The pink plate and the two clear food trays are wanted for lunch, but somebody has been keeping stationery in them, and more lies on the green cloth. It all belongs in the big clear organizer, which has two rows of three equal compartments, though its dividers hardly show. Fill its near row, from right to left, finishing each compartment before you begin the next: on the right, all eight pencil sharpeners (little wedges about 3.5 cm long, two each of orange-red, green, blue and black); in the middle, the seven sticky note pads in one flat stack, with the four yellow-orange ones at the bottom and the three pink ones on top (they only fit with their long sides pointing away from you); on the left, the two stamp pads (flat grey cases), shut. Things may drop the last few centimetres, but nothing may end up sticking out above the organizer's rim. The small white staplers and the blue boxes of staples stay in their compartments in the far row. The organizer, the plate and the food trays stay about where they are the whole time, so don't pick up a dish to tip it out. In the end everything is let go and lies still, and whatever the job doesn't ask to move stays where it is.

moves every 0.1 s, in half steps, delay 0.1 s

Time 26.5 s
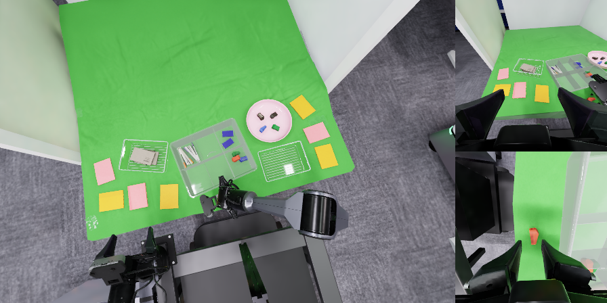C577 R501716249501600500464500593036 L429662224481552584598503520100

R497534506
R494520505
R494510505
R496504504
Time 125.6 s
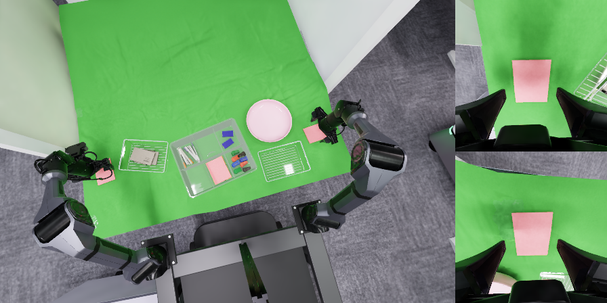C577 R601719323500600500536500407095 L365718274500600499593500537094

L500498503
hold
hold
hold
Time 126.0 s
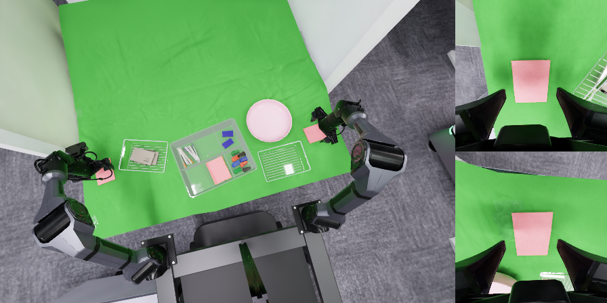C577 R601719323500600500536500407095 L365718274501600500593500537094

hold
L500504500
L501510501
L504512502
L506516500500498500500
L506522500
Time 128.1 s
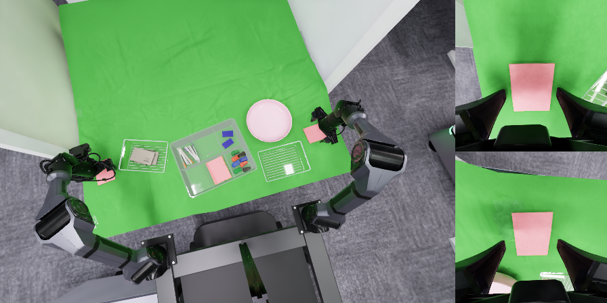C577 R601719323500600500536500407095 L364724274499600501593500537088

L501502499500500500484
L501502499500500500492
L501502499500500500492
L501502499500500500492
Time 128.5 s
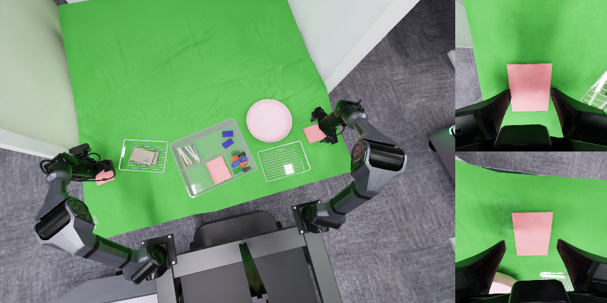C577 R601719323500600500536500407095 L364724274499600501593500537075

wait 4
L503480497
L504460499
L528420498
L548386499
L595392502499498499490
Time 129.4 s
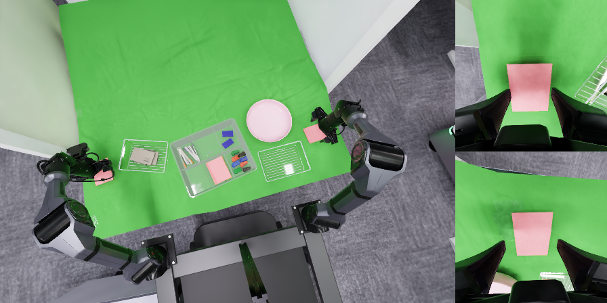C577 R601719323500600500536500407095 L366717274499600502593500537075

L633414502
L661454501
L674478500
L674490503499496499490
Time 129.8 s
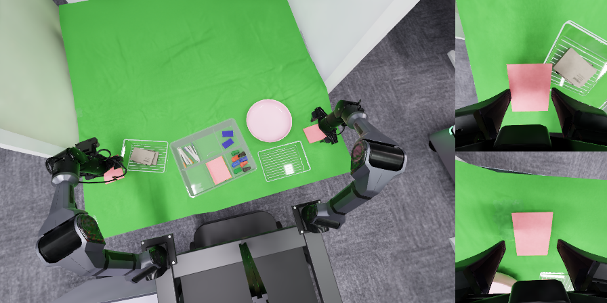C577 R601719323500600500536500407095 L388705275500600501593500537075

L670492507
L667490509501494501490
L668490511503494500490
L669490510503494500490
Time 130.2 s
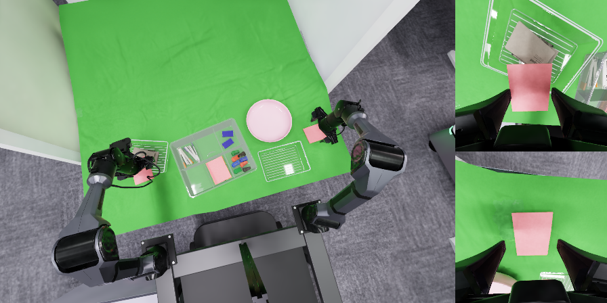C577 R601719323500600500536500407095 L417705275501600499593500538075

L671490508504494502490
L671490508504492502490
L671492508503492500490
L669492510503494500490
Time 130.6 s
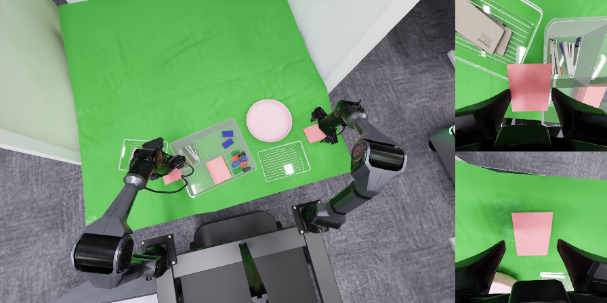C577 R601719323500600500536500407095 L446705275501600499592500539075

L671496511
L668500508
L664502507500496503490
L629508504
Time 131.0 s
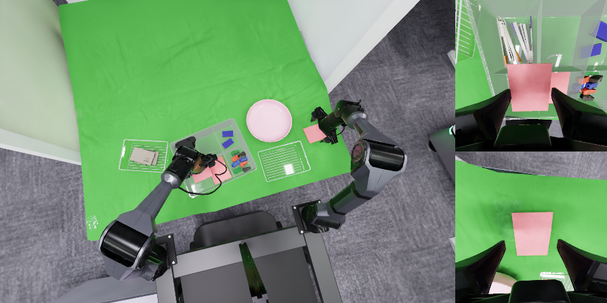C577 R601719323500600500536500407095 L475706277502600501591498541075

L598512502
L549508503
L520502504
L501496504
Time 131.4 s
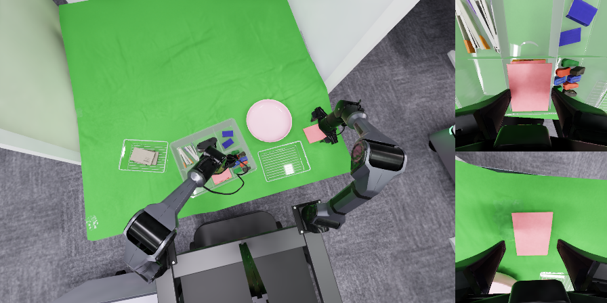C577 R601719323500600500536500407095 L491708277501600501591499542075

L498494504
L498492504
L497492503
L499494501
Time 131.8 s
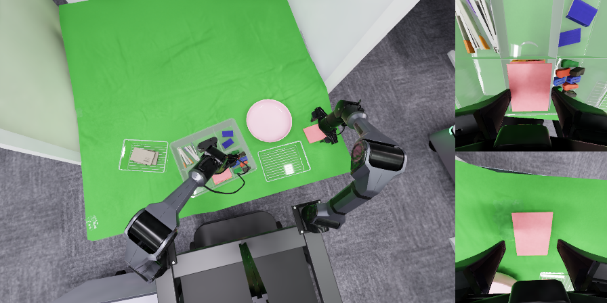C577 R601719323500600500536500407095 L491708278500600501591499542075

hold
hold
hold
hold
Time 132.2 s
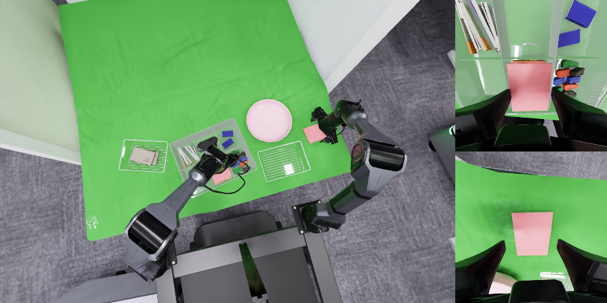C577 R601719323500600500536500407095 L491708278500600501591500542075

hold
L500504497
L500508494501502499490
L500514494
L500518497
L501518501
L503520503
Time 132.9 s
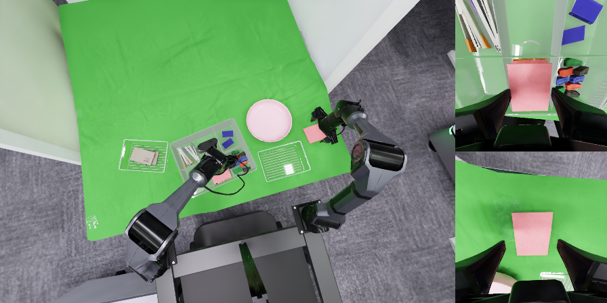C577 R601719323500600500536500407095 L491709277499600500591501542075

L501520501
L501516501
L501512501
L500508500
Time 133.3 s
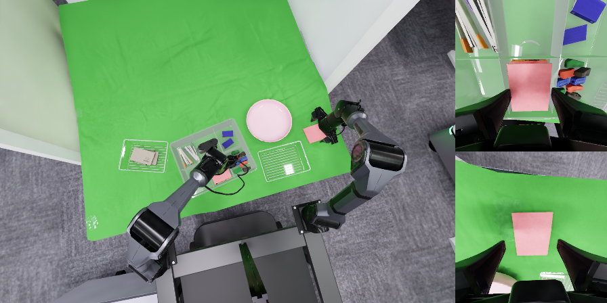C577 R601719323500600500536500407095 L491711277499600500591500542075

L500506500
L500506500
L500506500501502499514
L500506500
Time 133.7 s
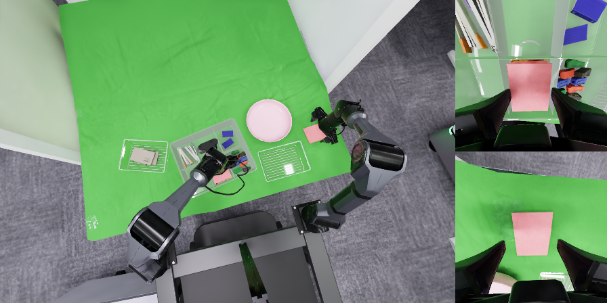C577 R601719323500600500536500407095 L491712277499600501591500542076

hold
L500502500500500500495
L500502500500500500495
hold
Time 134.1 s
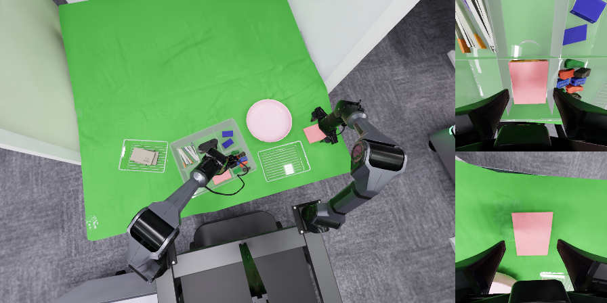C577 R601719323500600500536500407095 L491712277500600501591500542081

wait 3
R501506499
R500512497
R502514496
R502518496497502500500
R503522497
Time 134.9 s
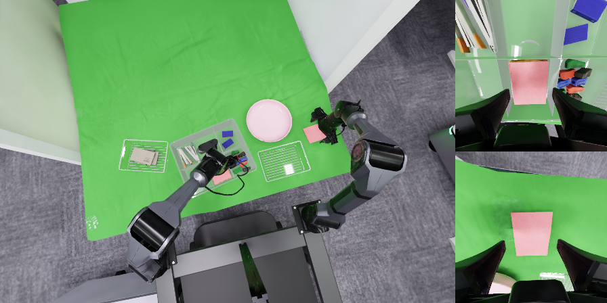C577 R601720322500600500536500407095 L491712277500600501591500542079

R503522497
R501522499
R501524499
R503522497
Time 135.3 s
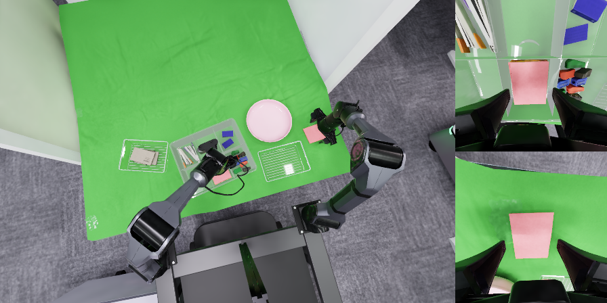C577 R601722322500600500536500407095 L491712277500600501591500542079

R502524496
R502524496
R502520496
R502522496
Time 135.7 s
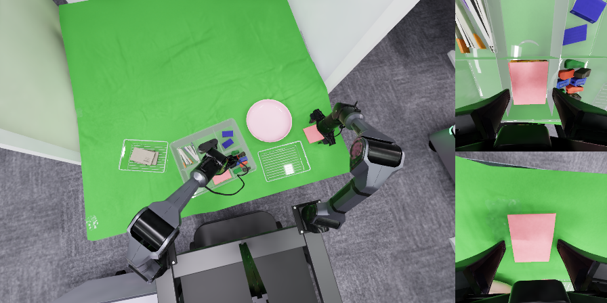C577 R601724322500600500535500406095 L491712277500600501591500542079

R500500500
hold
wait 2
R501502501500500500472
R501502501500500500472
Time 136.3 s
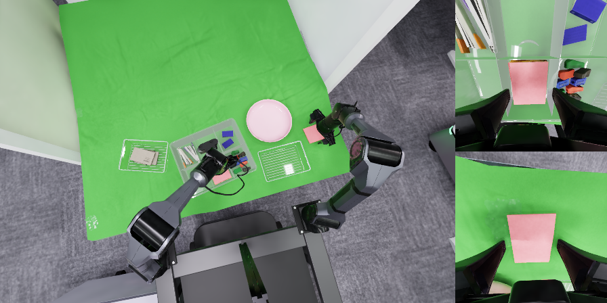C577 R601724322500600500535500406089 L491712277500600501591500542079

R501502501500500500484
R501502501500500500493
R500502500500500500493
R500502500500500500493
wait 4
R499482499 L493484501
R497462497 L487470501
R479424489500494500490 L447462508501490501500
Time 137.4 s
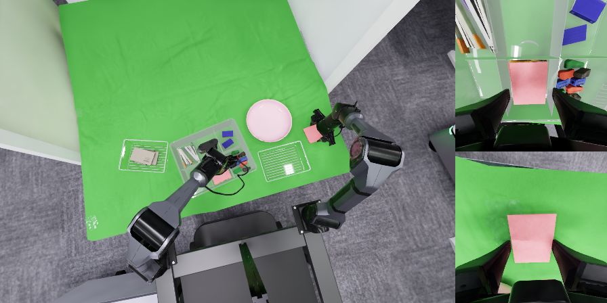C577 R601724322500600500535500406075 L491712277500600501591500541079

R461392484501490499490 L409460513501482501500
R421394470503478500490 L365474521501466501494
R389410456500466500490 L339490520500458503494
R362448439497450500490 L331496520503450503500
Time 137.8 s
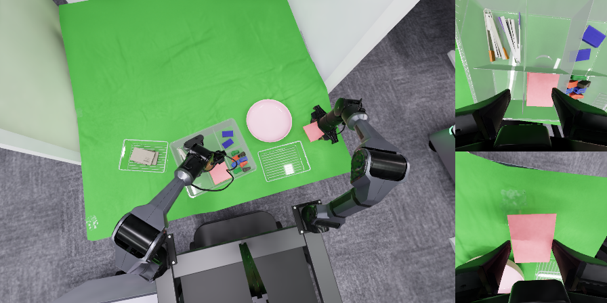C577 R594709321500600501542501409075 L477707280499600502585499552075

R349476427496442501490 L331498523506446503500
R346492424497432500504 L333496526506442503500
R346496427499426499490 L335496527506438503500
R347496432501420499493 L333498526506440503500
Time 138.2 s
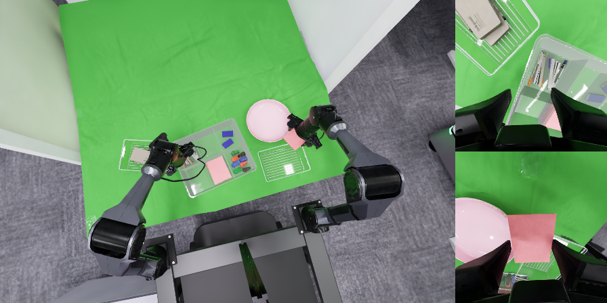C577 R569705310500600499568499427075 L449707284497600502566501575073

R347496434503418500493 L335500525506442503500
R351494436503416500493 L339504529506448503500
R351494436503414500490 L343510528504454504500
R348494439503416500490 L375518520503468503500
